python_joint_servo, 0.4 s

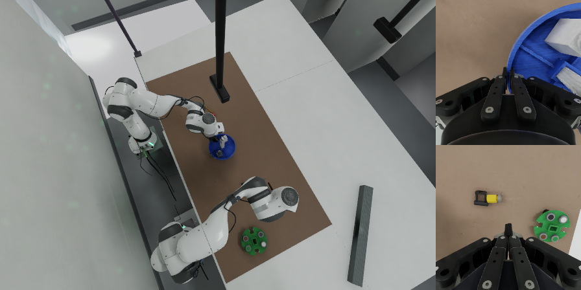R joints -1 -5 1 -100 0 96 1, 539 -402 338, 1 1 -100, 0 -100 -1, 0. L joints 7 -2 -46 -130 -2 130 -66, 430 116 105, 0 -2 -100, 54 -84 2, 7. Camera 273 -331 1453, 13 28 -95, 91 -42 0
right.servo_j([-0.023, -0.083, 0.021, -1.741, 0.000, 1.674, 0.009])
right.gripper.move(0.000)
left.servo_j([0.131, -0.040, -0.796, -2.263, -0.030, 2.273, -1.151])
left.gripper.move(0.007)

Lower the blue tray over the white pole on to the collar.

left.servo_j([0.131, -0.037, -0.796, -2.259, -0.030, 2.268, -1.151])
left.gripper.move(0.002)
